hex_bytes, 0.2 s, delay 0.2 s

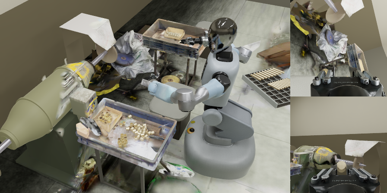R 312 1366 2375, -98 -6 -21, -20 -5 98, 22. L 42 1376 1868, -10 38 92, 34 -86 39, 37. Camera 1629, 0 64 77, 100 0 0

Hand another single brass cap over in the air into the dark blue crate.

765A5A6E76E46A587CE508BF652724A2390B854A0F
